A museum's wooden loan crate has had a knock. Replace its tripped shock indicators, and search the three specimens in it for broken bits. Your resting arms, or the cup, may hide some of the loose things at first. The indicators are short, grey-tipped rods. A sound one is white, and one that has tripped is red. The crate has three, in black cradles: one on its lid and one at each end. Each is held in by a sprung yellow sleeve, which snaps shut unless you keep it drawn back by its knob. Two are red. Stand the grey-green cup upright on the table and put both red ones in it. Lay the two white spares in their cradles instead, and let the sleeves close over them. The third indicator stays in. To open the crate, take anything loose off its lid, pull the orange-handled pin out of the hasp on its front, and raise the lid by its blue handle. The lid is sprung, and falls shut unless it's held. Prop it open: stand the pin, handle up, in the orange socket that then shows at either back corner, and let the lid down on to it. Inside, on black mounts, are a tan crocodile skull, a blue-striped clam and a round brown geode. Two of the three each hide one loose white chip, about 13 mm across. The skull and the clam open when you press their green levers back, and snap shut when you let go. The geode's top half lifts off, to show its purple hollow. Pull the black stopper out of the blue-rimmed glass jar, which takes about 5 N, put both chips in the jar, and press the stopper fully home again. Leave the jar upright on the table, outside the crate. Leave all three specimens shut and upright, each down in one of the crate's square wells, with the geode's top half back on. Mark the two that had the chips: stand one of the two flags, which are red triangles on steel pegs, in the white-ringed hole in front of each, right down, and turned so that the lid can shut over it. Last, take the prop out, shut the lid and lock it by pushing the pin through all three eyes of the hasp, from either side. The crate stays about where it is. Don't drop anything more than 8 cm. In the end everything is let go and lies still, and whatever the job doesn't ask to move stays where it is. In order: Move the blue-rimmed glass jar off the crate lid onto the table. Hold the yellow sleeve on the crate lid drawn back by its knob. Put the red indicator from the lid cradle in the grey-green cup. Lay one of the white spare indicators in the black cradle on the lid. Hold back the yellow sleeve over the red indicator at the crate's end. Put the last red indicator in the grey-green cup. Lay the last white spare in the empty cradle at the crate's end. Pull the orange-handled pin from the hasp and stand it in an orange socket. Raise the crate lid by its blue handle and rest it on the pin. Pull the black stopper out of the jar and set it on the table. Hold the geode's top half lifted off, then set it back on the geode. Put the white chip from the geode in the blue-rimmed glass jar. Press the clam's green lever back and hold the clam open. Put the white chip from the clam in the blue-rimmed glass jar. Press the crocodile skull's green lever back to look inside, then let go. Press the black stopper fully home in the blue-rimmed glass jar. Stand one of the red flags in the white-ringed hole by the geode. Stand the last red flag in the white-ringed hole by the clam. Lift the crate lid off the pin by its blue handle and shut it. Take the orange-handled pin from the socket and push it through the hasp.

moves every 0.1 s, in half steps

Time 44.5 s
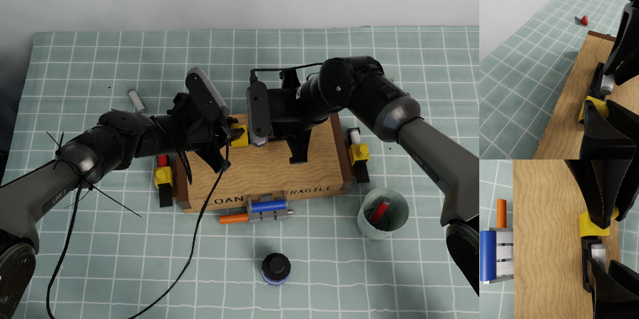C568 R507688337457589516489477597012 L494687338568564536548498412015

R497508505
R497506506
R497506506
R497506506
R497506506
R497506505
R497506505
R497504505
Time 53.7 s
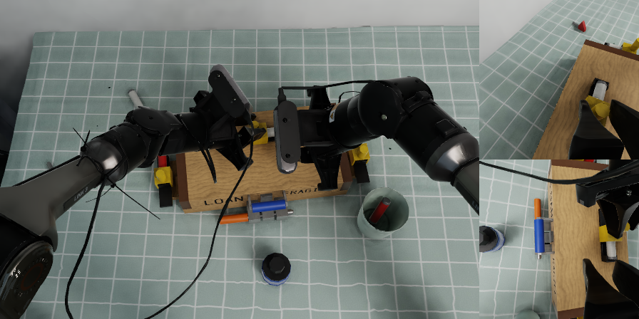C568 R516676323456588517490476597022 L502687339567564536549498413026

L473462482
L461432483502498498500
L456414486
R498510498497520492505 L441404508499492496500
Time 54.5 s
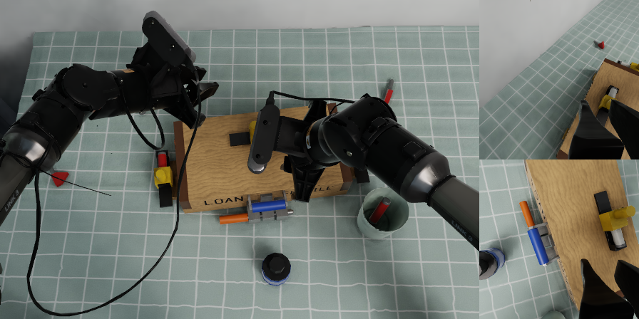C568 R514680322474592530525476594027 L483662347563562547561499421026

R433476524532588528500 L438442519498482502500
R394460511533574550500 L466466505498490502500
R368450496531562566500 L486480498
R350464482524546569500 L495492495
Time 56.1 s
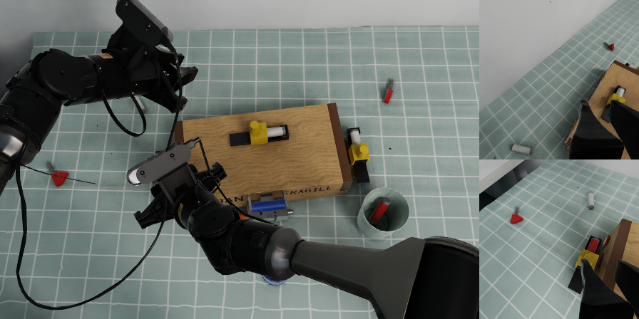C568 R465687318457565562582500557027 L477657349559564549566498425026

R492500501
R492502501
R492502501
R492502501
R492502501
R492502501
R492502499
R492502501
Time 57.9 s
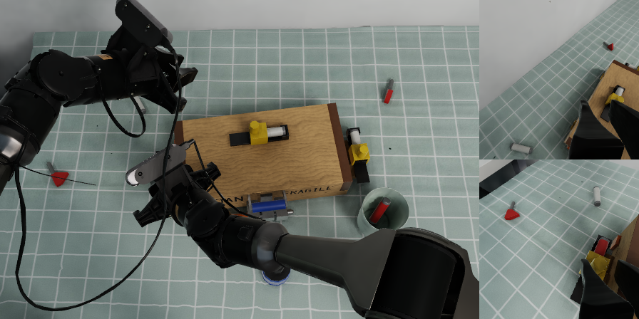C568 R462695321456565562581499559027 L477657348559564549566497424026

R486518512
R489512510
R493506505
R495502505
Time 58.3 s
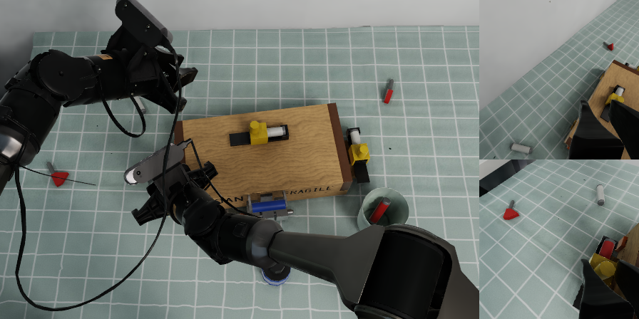C568 R461698322455565562581499559027 L477657348559564549566497424026

R498498500
R500496500498500500500
hold
R500496500
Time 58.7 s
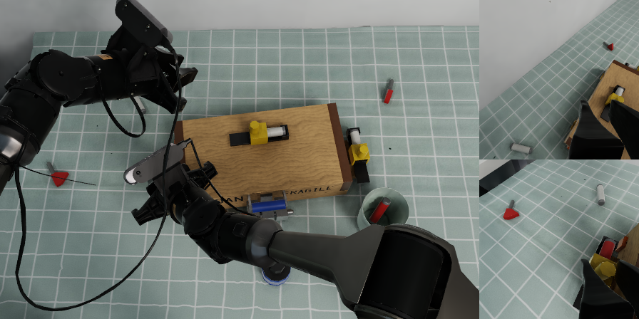C568 R461698322455565562581499559027 L477657348559564549566497424026

hold
hold
R500496500
hold
hold
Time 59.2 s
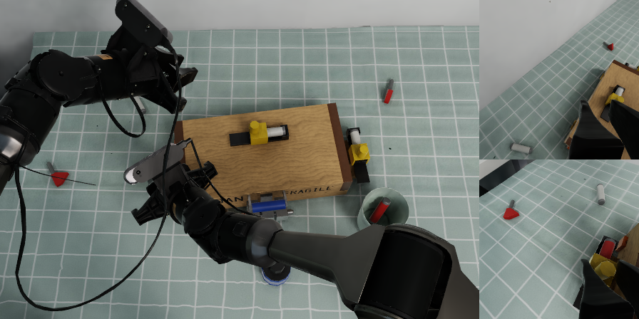C568 R461698322455565561581500559027 L477657348559564549566497424026

hold
hold
R500498500500500500474
R500498500500500500474
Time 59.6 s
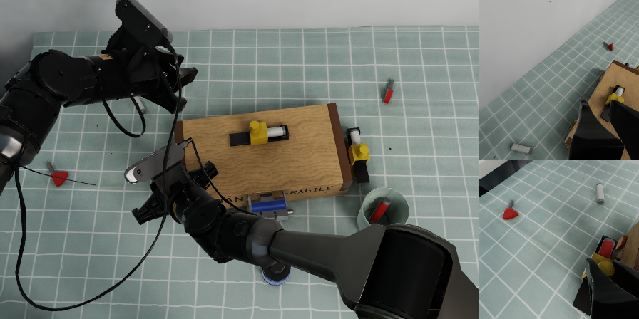C568 R461698322455565561581500559015 L477657348559564549566497424026

R498496500500500502486
R498498500500500502486
R498498500500500502486
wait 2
R500496488 L498518484481488497500
R503496475 L498536468461476493500
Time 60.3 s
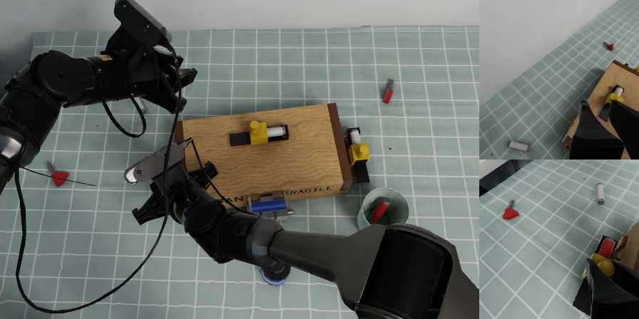C568 R461698322455565561581500559015 L476658347558566548568493427026

R505496465 L484554456445458494500
R508496454 L473562451435446495500
R506498459 L460580445434438501500
R505496467 L453596440432436507500
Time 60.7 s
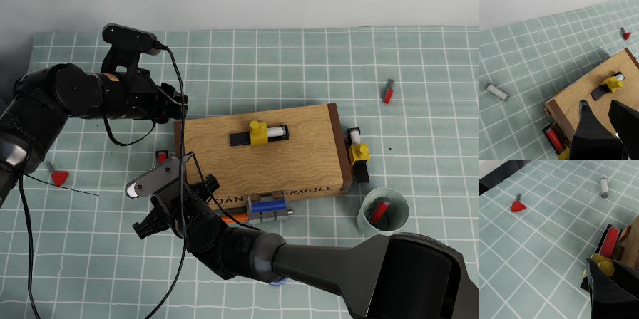C568 R462698316455565561580500560015 L471669339546580538586470459026

R505496479 L448608432435434515500
R504496487 L443612427438434519500
R503498492 L449606440452444519500
R501498494 L458598457464454519500
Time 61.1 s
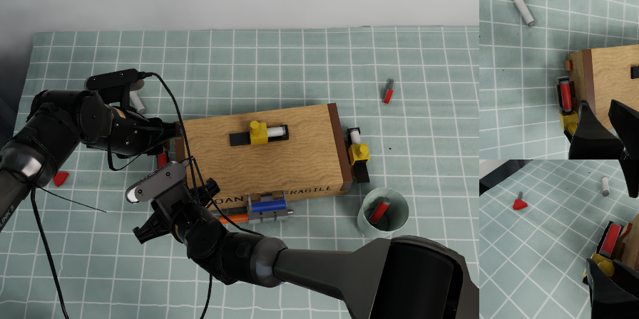C568 R462698315455565561580500560015 L462685328527593523596472502026

R501498494 L479576479480474513500
R501498494 L494556497491488507500
R501498494 L503532506
R501498494 L505520509
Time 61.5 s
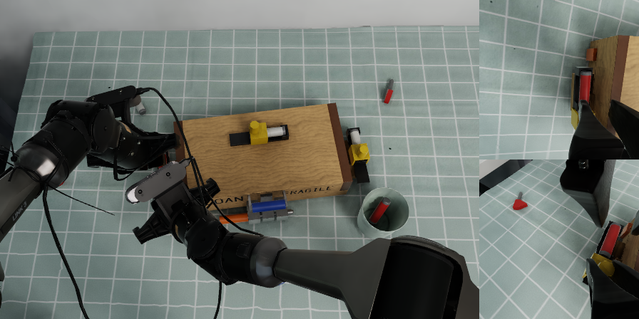C568 R462698315455565561580500560015 L460692326521596519596476512026

R501498494 L501510508
R501498494 L497506510500500502500
R501498494 L497506508
R501498496 L499506508
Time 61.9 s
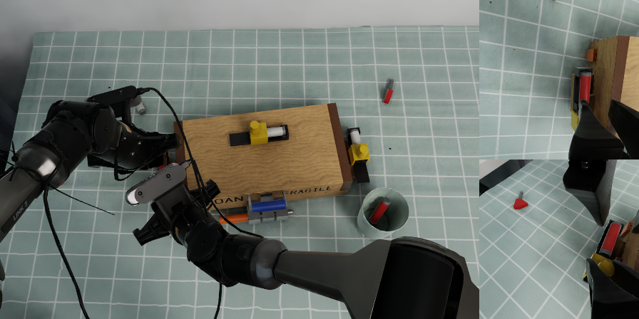C568 R462698314455565561580500559015 L460692326521596519596476512026

L501506508
L501506508
L501506508
L501506508
L501506508
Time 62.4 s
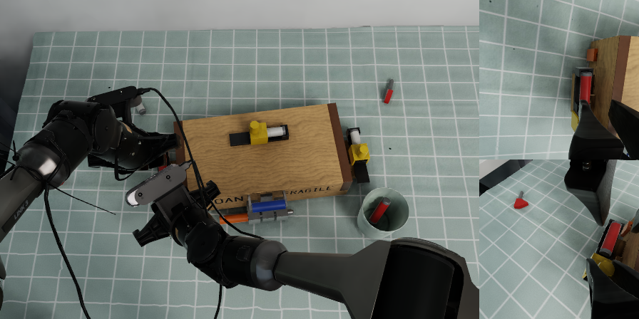C568 R462698314455565561580500559015 L460693326521596518596476513026

L501504508
L501500506
L501498506
L501498504
L501498504
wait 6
L503514506
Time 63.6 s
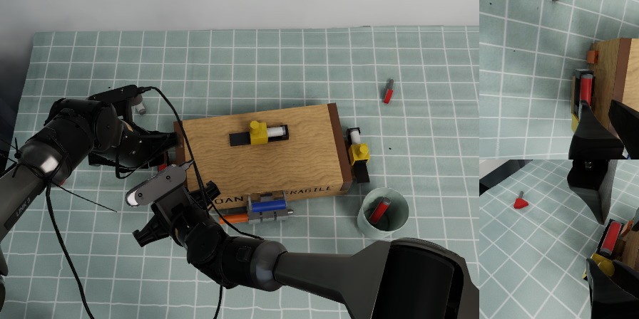C568 R462698314455565561580500559015 L460693327521596518596477512026

L505530507504500501500
L507542509
L507548505
L506546499
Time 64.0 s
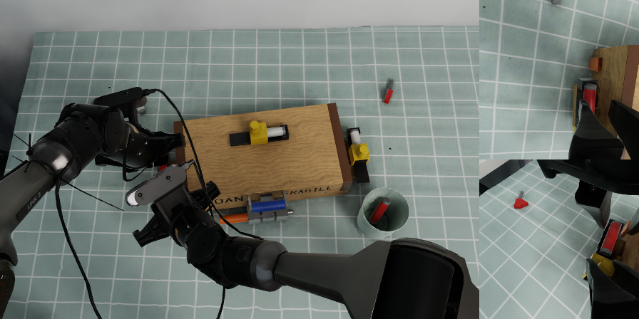C568 R462698314455565561580500559015 L461698329520596521596477513026

L506540497
L505530495
L505524495
L505516493
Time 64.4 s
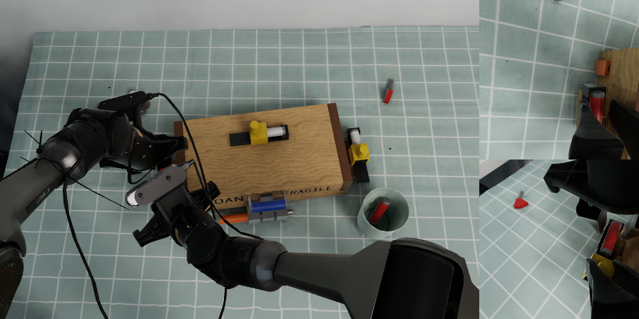C568 R462698314455565561580500559015 L461702330519596521597478513026

L505512491
L502510488
L502508488
L501506490
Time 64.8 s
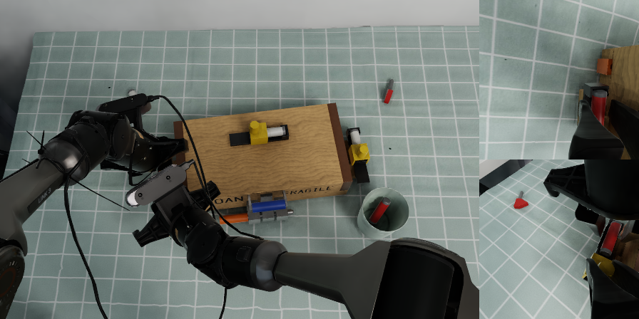C568 R462698314455565561581500559015 L461703329520596521597478513026

L501504492
L503502494
L503502494
L501502494
L501502494
L501502494
L501502496
L501502496
L501502494
L501502496
L501502496
L501502494
L503502494
L503502494498502498500
L503502494
L503502494
L499502494
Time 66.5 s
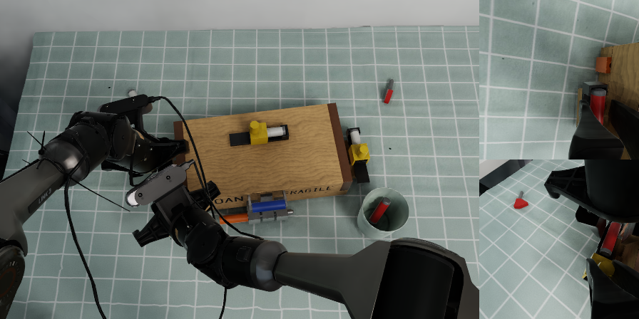C568 R462698314455565561581500559015 L462703329520596520597477512026

L497502496
L499502496
L499502494
L499502496
L499502496
L499502496
L499502496
L499502496
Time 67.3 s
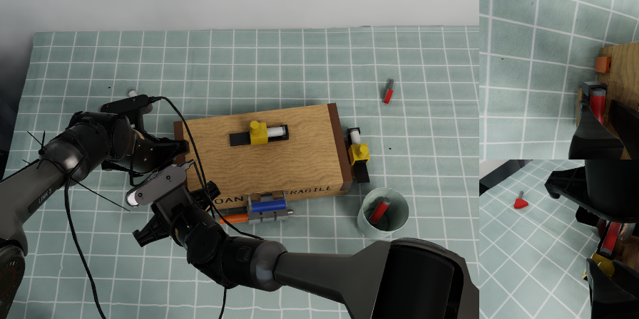C568 R462698314455565561581500559015 L462703329520596520597477511026

L499502496
L499502496
L499502496
L497502496
L497502496
L497500496
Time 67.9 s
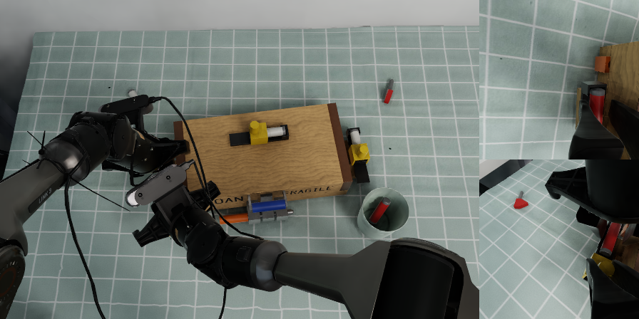C568 R462698314455565561581500559015 L462703329521596520597477511026

L497502496498498500474
L497502496498498500474
L500500498500498500486
L500500498500498500486
L502500498500500500486
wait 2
L502480500
L502460502
